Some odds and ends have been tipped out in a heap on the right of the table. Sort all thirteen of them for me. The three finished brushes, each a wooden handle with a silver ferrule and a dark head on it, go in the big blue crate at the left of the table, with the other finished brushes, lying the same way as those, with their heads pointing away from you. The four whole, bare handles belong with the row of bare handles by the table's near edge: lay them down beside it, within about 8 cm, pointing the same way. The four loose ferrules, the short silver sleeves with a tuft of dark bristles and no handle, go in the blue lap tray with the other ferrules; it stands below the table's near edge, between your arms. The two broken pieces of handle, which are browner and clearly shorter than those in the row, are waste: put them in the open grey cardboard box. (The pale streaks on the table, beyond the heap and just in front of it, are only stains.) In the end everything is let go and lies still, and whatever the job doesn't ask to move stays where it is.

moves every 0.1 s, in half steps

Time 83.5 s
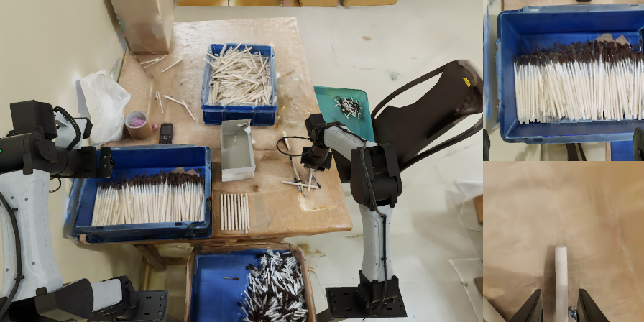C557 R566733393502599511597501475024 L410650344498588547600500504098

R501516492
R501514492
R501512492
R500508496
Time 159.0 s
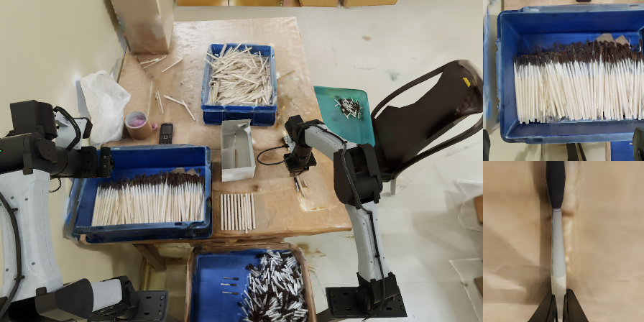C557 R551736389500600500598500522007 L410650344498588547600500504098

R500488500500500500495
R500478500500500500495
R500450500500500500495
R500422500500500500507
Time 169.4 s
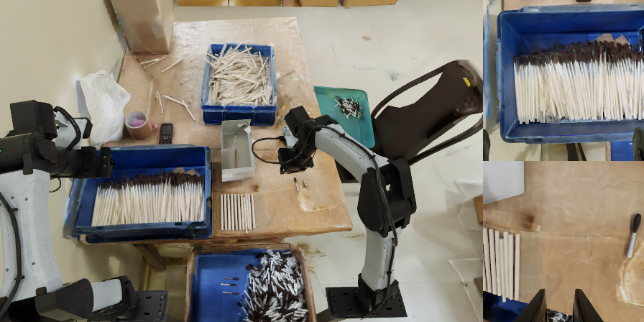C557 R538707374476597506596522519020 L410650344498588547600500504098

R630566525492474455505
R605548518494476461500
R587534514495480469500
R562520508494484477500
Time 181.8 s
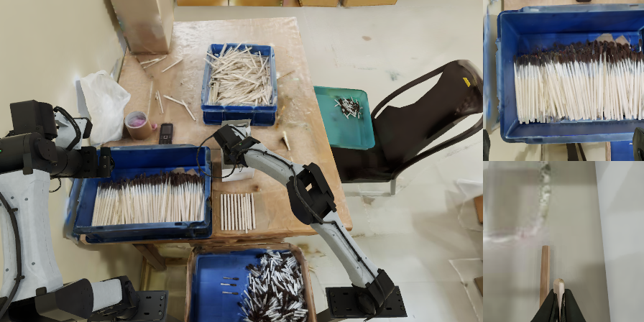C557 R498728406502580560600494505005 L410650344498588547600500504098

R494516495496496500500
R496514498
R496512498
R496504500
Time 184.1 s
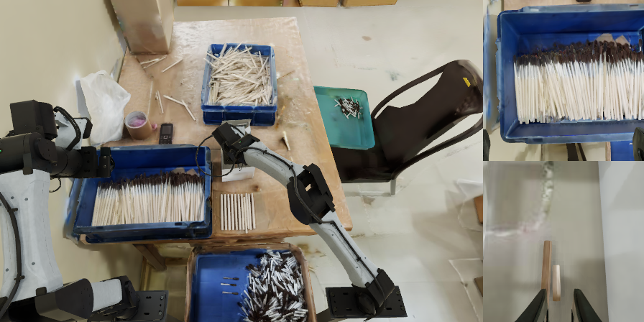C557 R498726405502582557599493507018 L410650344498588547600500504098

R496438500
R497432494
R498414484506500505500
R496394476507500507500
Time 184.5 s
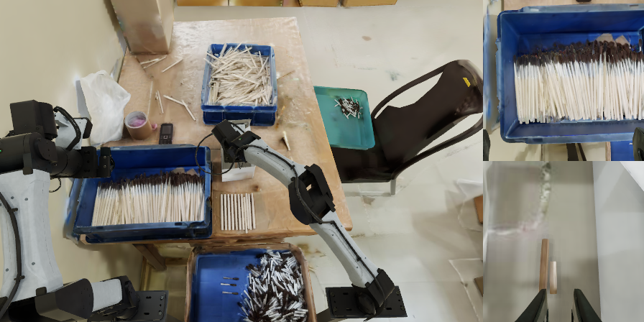C557 R499723404503583556599492507018 L410650344498588547600500504098

R495374469511500509500
R489360465513500509500
R519376466507500509500
R551398467501502506500
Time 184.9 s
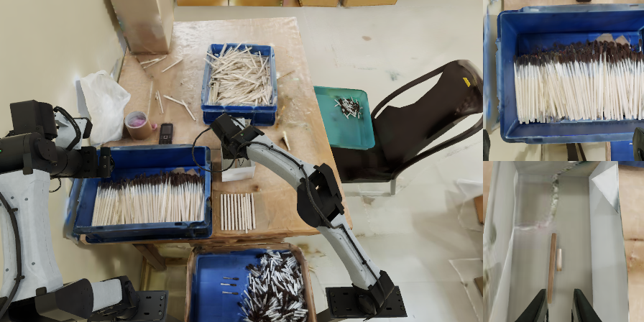C557 R498708398500582558599494510018 L410650344498588547600500504098

R607430470490504503500
R642446483484504502500
R666456492480502504500
R666460492480500504500
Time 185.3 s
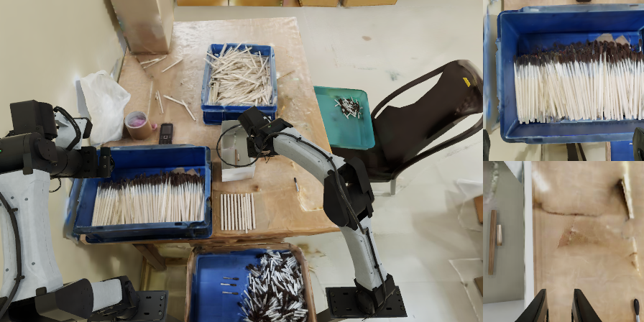C557 R522705395504588547600493506018 L410650344498588547600500504098

R638490461465496505500
R611518430453492506500
R585542410445490507506
R566556398441488506506
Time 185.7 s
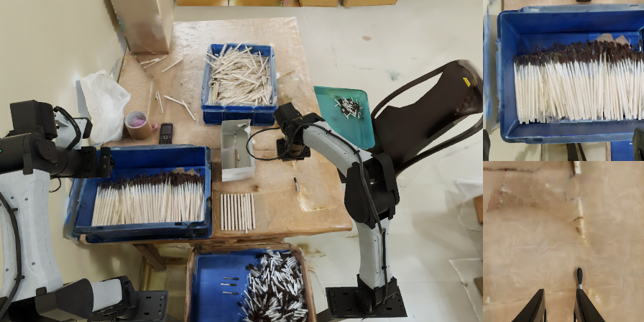C557 R543710388504597525600494506022 L410650344498588547600500504098

R551542408449490507500
R539530423457492506500
R530518443467494505500
R521514452476496504500
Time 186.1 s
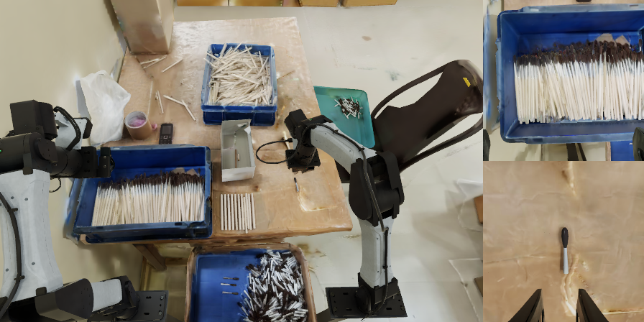C557 R549716379501600507600498509024 L410650344498588547600500504098

R511510465482496502500
R507508473488498501500
R506502480492498501500
R506502484492500501500
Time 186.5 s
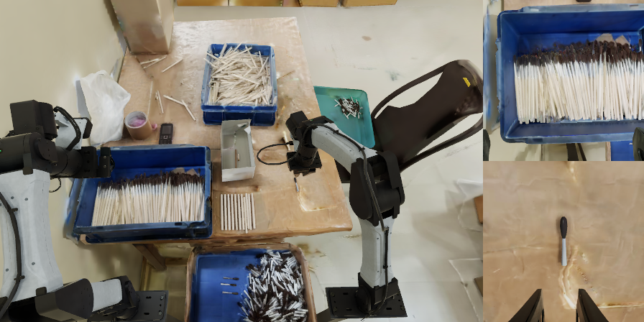C557 R550717377501600503599499511024 L410650344498588547600500504098

R506502484494500501500
R505502486494500499500
R505502488
R503498492
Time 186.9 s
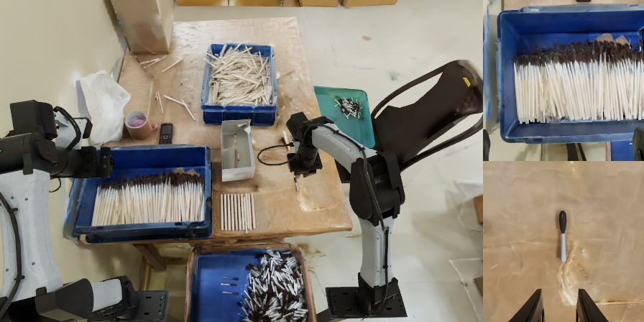C557 R550717375501600501599499511024 L410650344498588547600500504098

R503498494
hold
hold
R500496502
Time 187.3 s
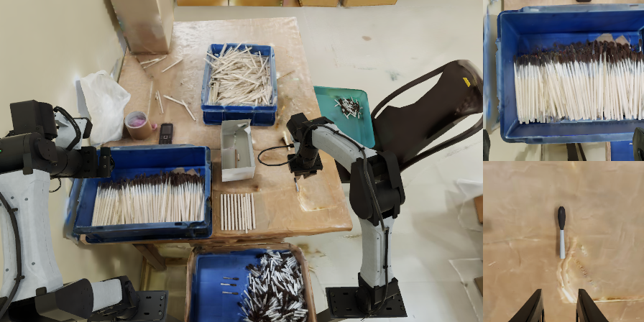C557 R551717374501600500599499511024 L410650344498588547600500504098

R500496502
R500496502
R500496502
R500496502
R500496502
R500496502
R500510502
R500524504
R499550506
R497572510
R497576512
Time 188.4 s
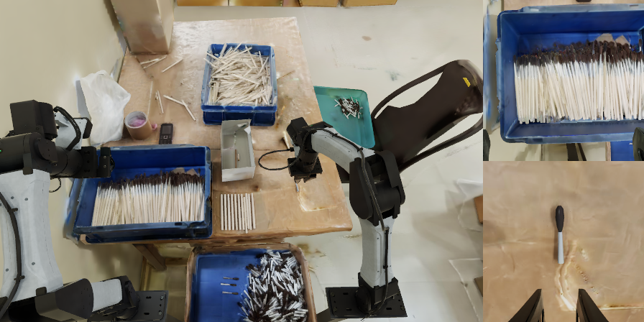C557 R551723373501600500599499511024 L410650344498588547600500504098

R495572514
R495562514
R495550512
R497546510
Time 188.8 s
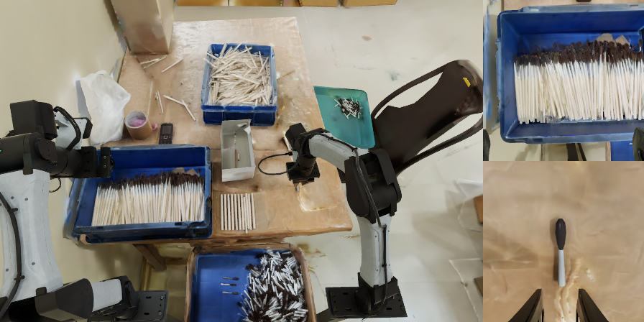C557 R551729374501600501599499511024 L410650344498588547600500504098

R497546506
R498546504
R500546502
R500538502
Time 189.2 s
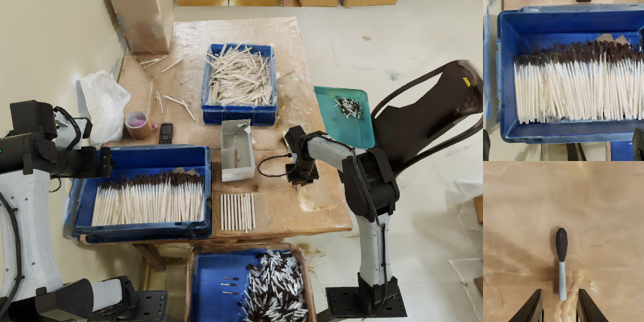C557 R551732375500600502599499511024 L410650344498588547600500504098

R500532502
R500526500
R500526500
R500526498
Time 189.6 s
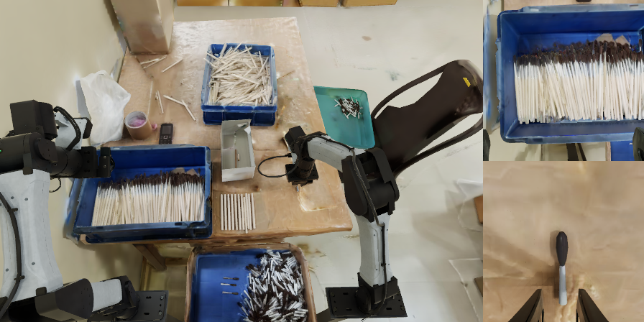C557 R551733375500600502599500511024 L410650344498588547600500504098

R500526498
R500522498
R500514498
R500504500
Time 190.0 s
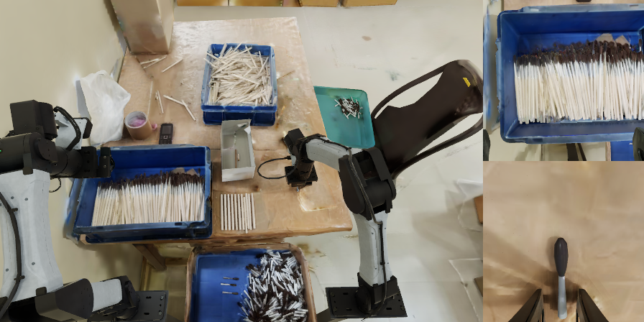C557 R551736375501600500599499511024 L410650344498588547600500504098

hold
hold
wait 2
R500500500500500500495
R500500500500500500495
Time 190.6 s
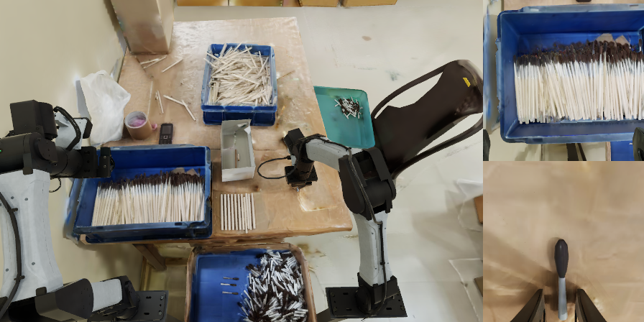C557 R551736375501600501599499511021 L410650344498588547600500504098

R500500500500500500494
R500500500500500500494
R500500500500500500494
R500500500500500500494
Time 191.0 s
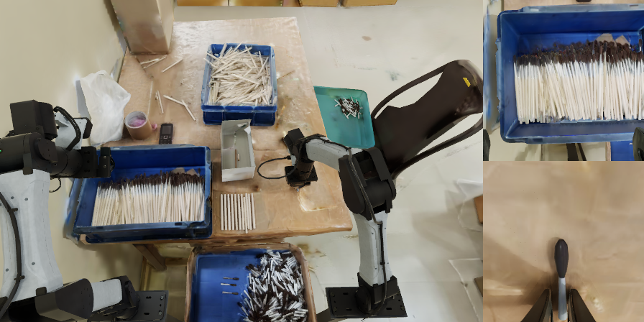C557 R551736375501600501599499511012 L410650344498588547600500504098

R500500500500500500495
R500500500500500500495
R500500500500500500495
R500500500500500500495
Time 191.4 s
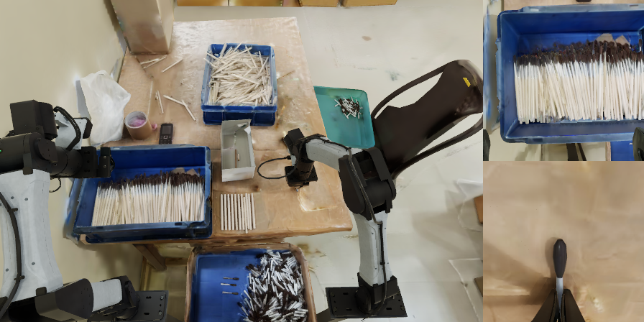C557 R551736375501600501599499511005 L410650344498588547600500504098

R500490500
R500480500
R500452500
R500422500500500500507
R493390489
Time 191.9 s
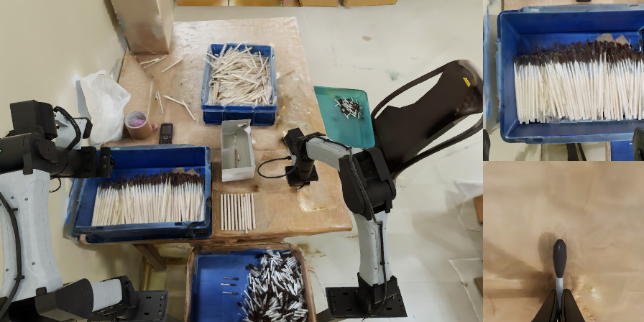C557 R551733374502600498599498511005 L410650344498588547600500504098

R484364480
R479382468506500503500
R474414459
R479450466
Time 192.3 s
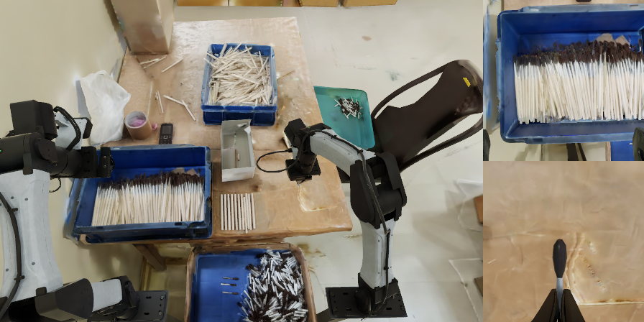C557 R549720371501600501599499512005 L410650344498588547600500504098

R488474475
R497480488
R499478494
R498478496
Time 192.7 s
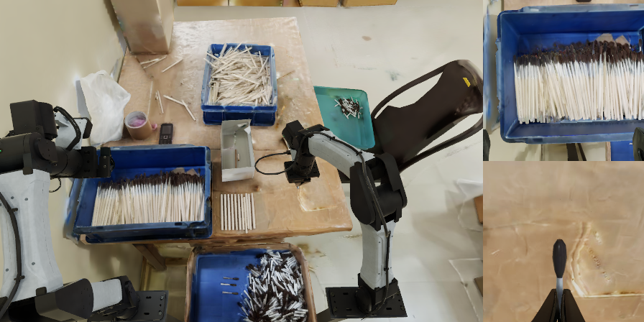C557 R548720369501600499599499512005 L410650344498588547600500504098

R499478494
R498478496
R498480498
R498488500
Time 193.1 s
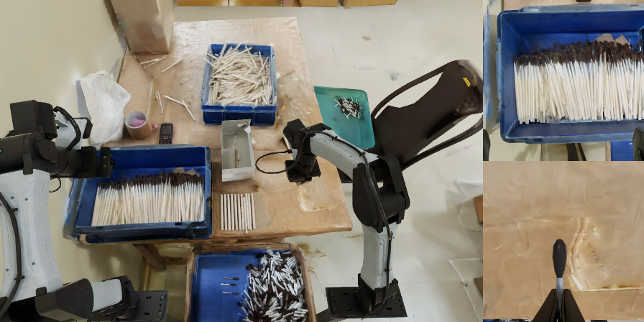C557 R548717369501600500599499510005 L410650344498588547600500504098

R498498500
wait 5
R491502487500492502500
R485502472500486504500
R464504434501468506500
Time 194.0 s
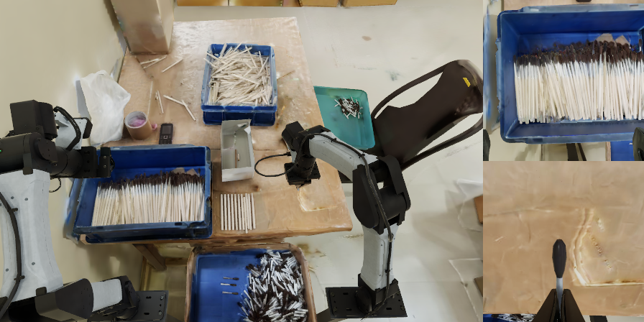C557 R547718365501600498599499514005 L410650344498588547600500504098

R446498410505452511500
R428496387508438517500
R417496382510430521500
R415500377512426521500
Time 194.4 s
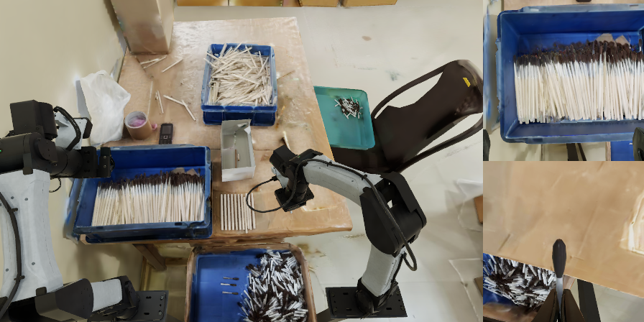C557 R537718343497600498590504544005 L410650344498588547600500504098

R413502377512424521500
R413506377514424521500
R411508377514426521500
R411524381516430522500
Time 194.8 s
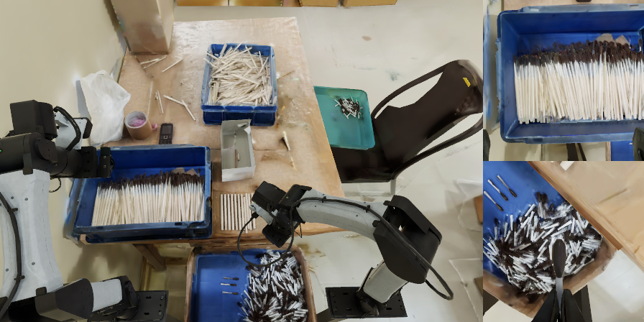C557 R525719319490599500564507577005 L410650344498588547600500504098

R409540383516432522500
R409568397514438521500
R406586411514444521500
R410616435514456519500
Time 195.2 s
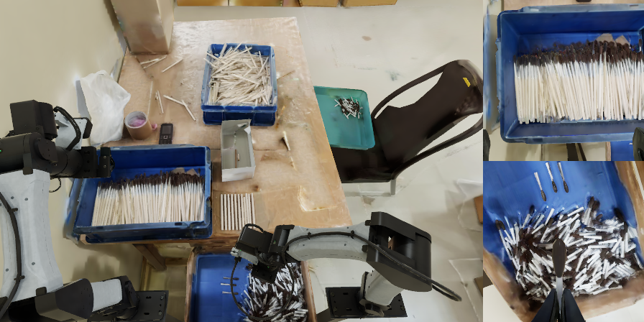C557 R514730298483599499533507594005 L410650344498588547600500504098

R415638448514462517500
R420650470512472517500
R421652484512478519500
R422644495512484519500
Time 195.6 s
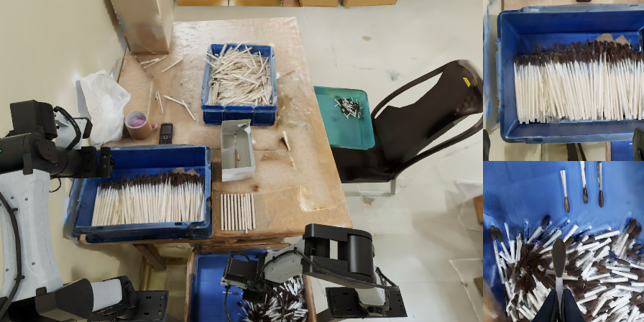C557 R508755290484599498518505598005 L410650344498588547600500504098

R420636494512484521500
R416614498510486523500
R422600499510486523500
R438580500508490519500
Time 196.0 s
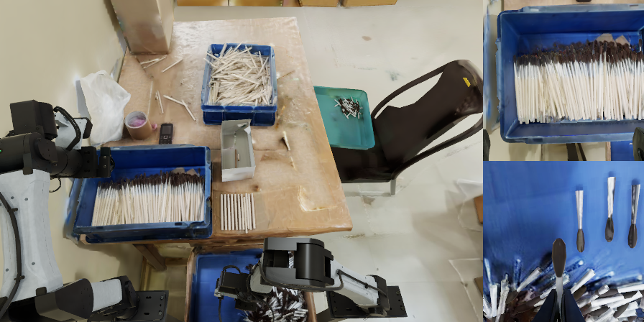C557 R500774288480598499511503599005 L410650344498588547600500504098

R452570499507490515500
R466552501505492511500
R476540504505494507500
R485526505506496505500
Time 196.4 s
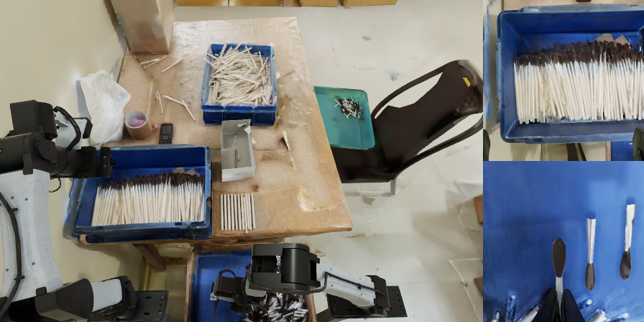C557 R495781287476597500508502600005 L410650344498588547600500504098

R489520505504496504500
R496518504
R500518504
R500518504
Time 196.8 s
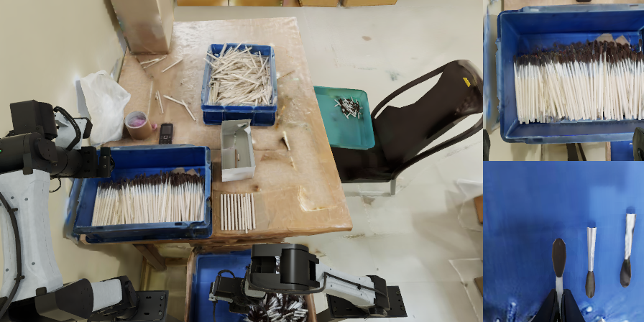C557 R494781287474597500508502600005 L410650344498588547600500504098

R502518504
R502516504
R500508504
R496500504
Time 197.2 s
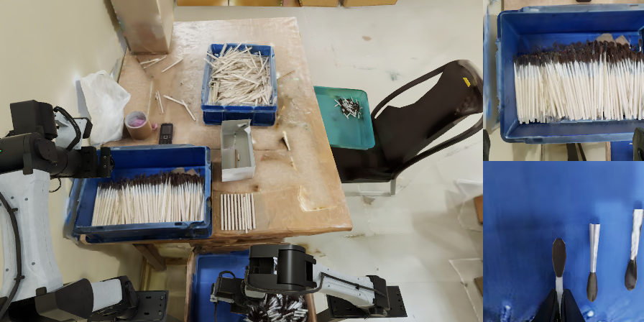C557 R495783287475597500506501600005 L410650344498588547600500504098

R496498504
R498498504502502500515
R500498502502502500515
R500498500500502500509
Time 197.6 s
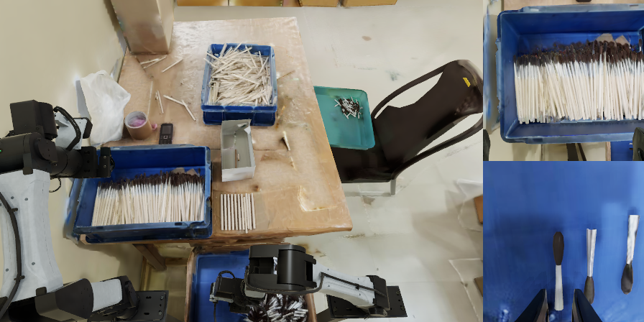C557 R494783288474597501506500600019 L410650344498588547600500504098

hold
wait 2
R504486500
R506472501
R514434503
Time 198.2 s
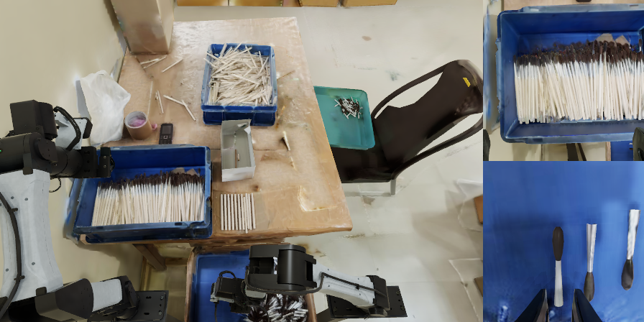C557 R496783288475597501506500600019 L410650344498588547600500504098

R514394505
R509354507
R509338511
R523352510
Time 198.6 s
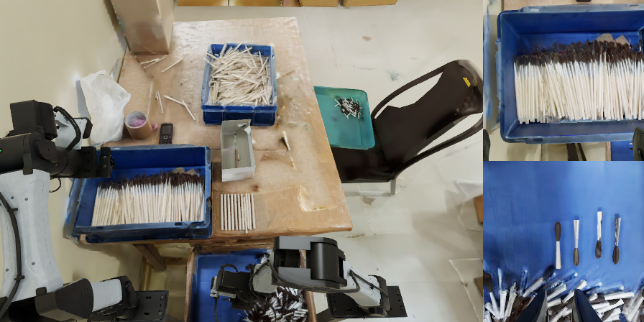C557 R495761289470596502507500600019 L410650344498588547600500504098

R537372508499498492500
R546404504499498488500
R548424503497498486500
R544450500497498488500
